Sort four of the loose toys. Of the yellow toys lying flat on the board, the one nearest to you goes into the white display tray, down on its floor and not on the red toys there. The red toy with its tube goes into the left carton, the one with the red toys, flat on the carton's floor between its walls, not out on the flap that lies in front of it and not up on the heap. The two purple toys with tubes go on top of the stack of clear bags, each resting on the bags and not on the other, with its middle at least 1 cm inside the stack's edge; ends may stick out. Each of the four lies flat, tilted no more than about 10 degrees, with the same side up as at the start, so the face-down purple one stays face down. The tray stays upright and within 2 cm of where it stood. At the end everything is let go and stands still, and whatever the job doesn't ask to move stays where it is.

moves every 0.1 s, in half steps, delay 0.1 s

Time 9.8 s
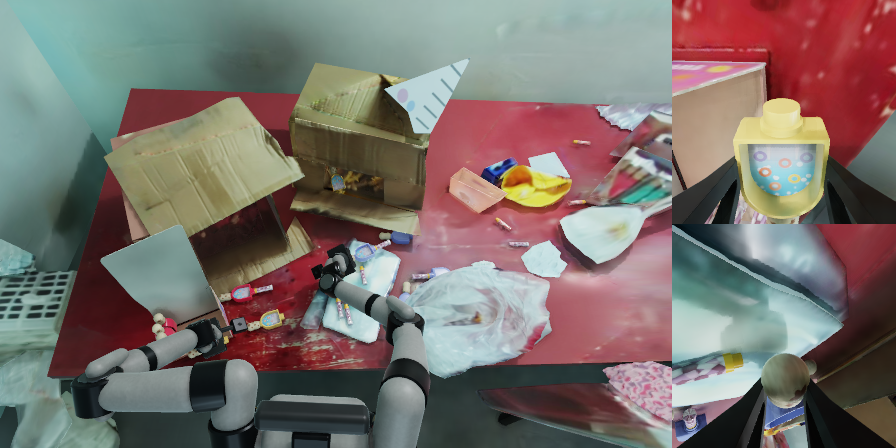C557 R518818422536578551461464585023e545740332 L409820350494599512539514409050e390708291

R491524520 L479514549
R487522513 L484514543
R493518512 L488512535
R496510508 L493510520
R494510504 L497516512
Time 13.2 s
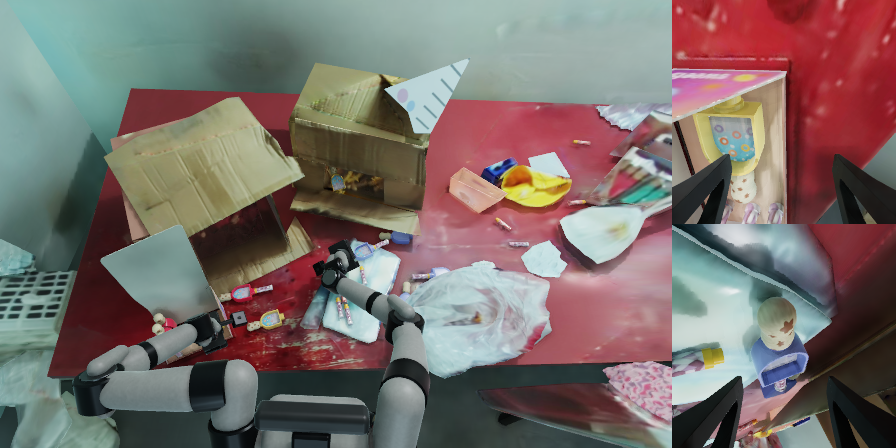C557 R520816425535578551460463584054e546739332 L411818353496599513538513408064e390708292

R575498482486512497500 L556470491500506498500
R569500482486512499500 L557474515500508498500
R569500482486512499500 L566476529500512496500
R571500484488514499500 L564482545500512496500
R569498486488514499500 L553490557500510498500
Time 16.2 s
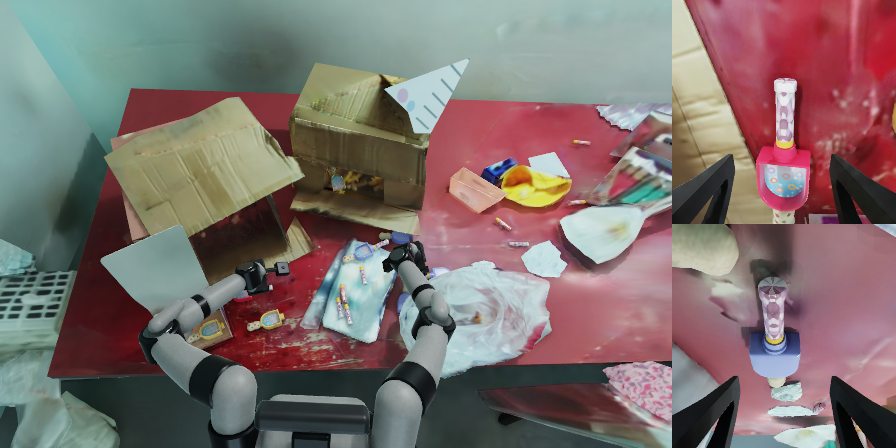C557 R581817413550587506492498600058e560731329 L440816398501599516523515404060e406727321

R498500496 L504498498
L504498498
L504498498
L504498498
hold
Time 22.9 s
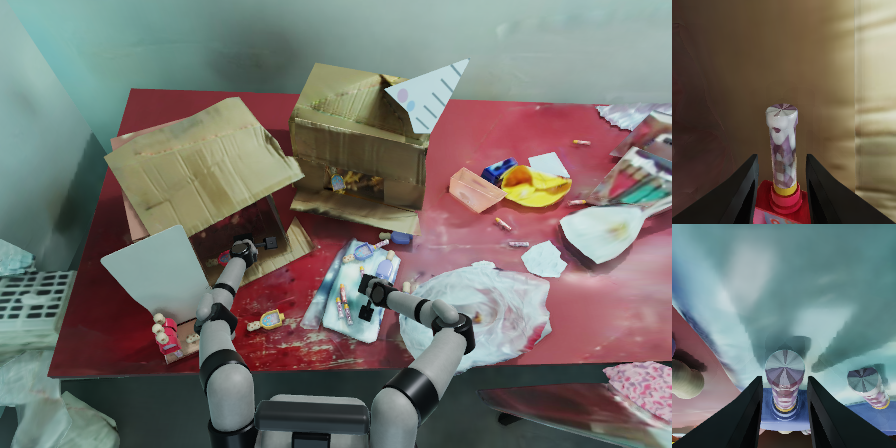C557 R542827399521587545409501541029e569722323 L425827434493593536521537409030e430740335

R496502500 L504504498
R496502498 L502504498
L496502498
R498490500500500500509 L498486494500500500514
R498478500500500500509 L499472488500500500514
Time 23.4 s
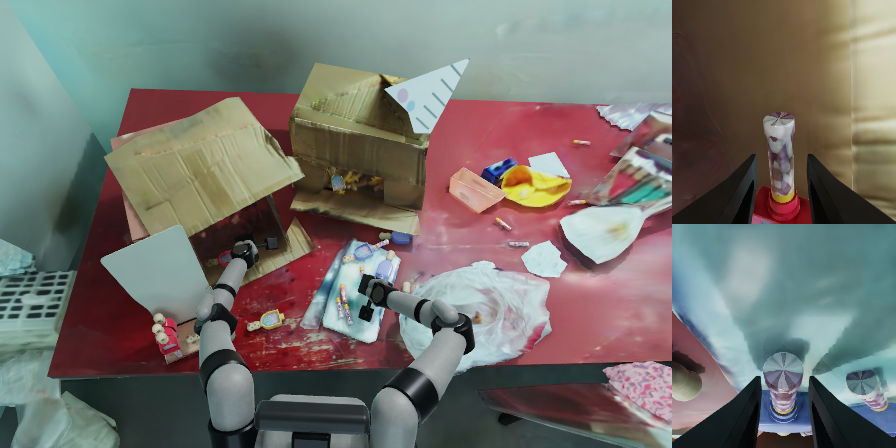C557 R541828399520587545408501540032e569722323 L426827433494593536521537409034e429740335

R498464500500500500517 L501454482500500502525
R508452504502502500513 L499434480502498502518
R512442495502504498522 L512428461502500502520
R509434486500502498516 L517432441502500502511
R507428478500502498522 L520436431502500502515
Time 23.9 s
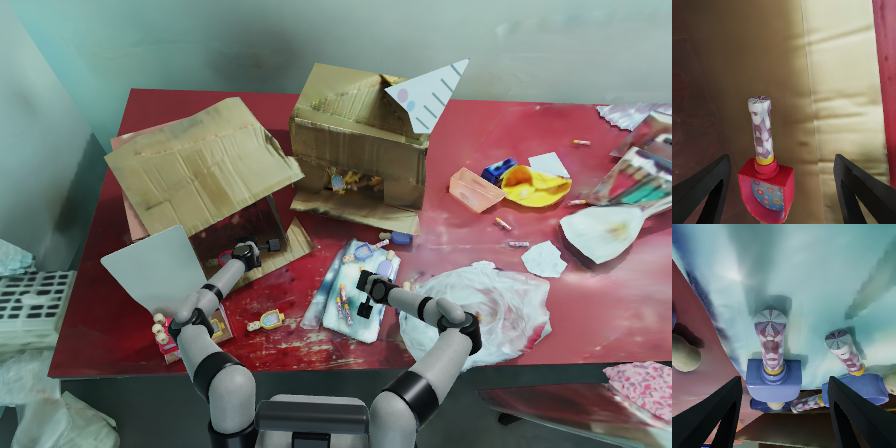C557 R539818399518587546408499538059e571716321 L430817425494593535521536409067e417733329

R513426475500504496515 L518434431502498502510
R515436475500504496518 L517436439502498500513
R513444479500504498511 L519442445500500500508
R513460483500504498510 L512458459500500502508
R511470487498502498505 L508470470
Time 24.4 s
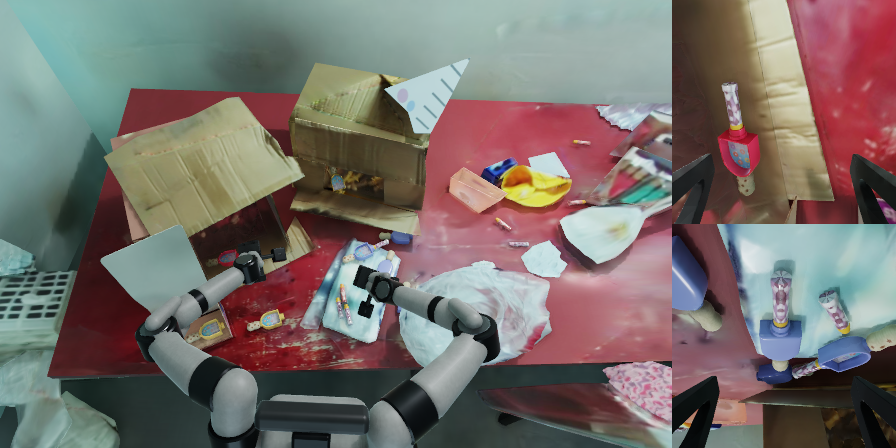C557 R539803394518587546408499538086e575705315 L437803409494593535521536409087e406722321

R509486489 L503484486
R508494494 L500492494
R506498496
R506500496
R506500496
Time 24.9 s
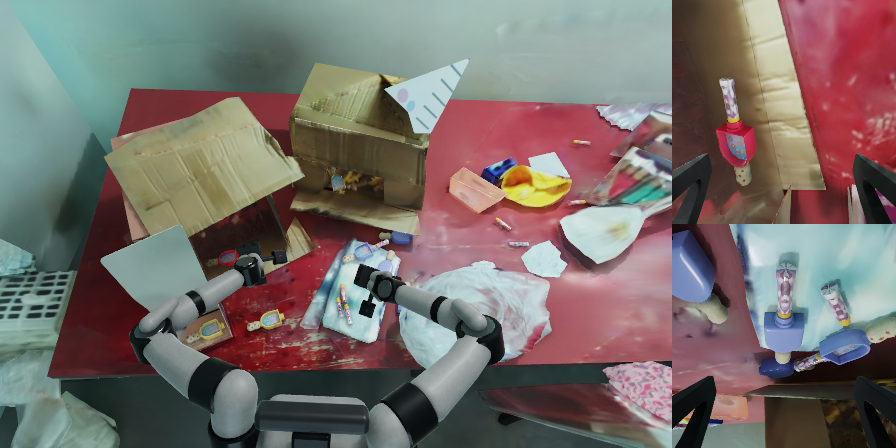C557 R539800393518587546408499538089e576703313 L437801406493593535521536409089e405720320

R506498496
R504498496
hold
hold
hold
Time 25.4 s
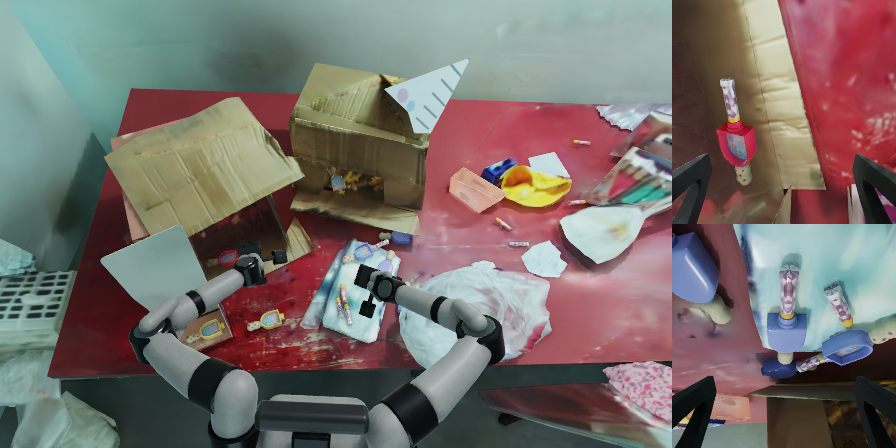C557 R540800392519587545408500539089e576702313 L437800406493593536521536409089e405719320

hold
hold
hold
hold
hold
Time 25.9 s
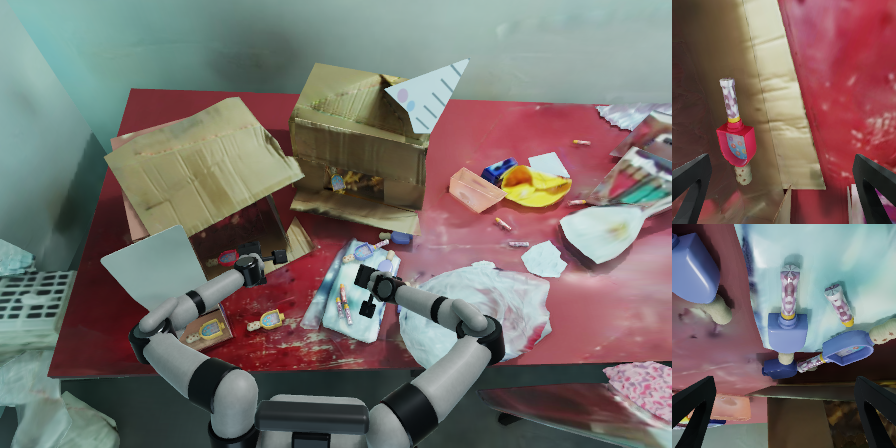C557 R540800392519587545408500539089e576702313 L437800406493593536521536409089e405719320

hold
hold
hold
hold
hold
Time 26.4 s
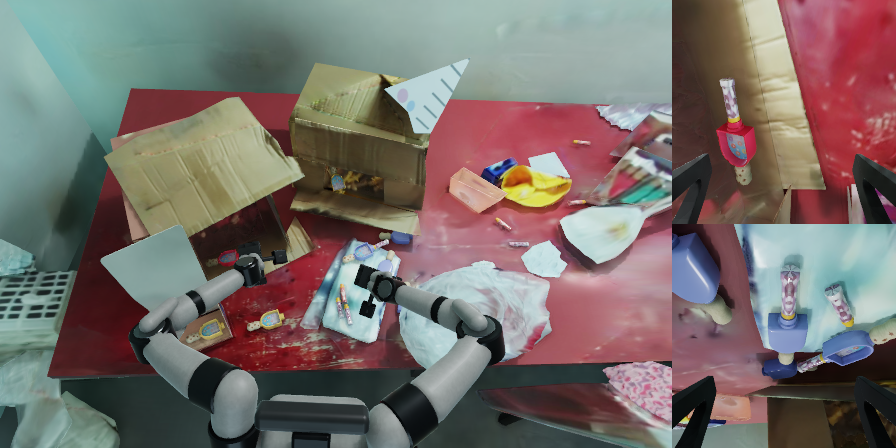C557 R540800392519587545408500539089e576702313 L437800406493593536521536409089e405719320

done
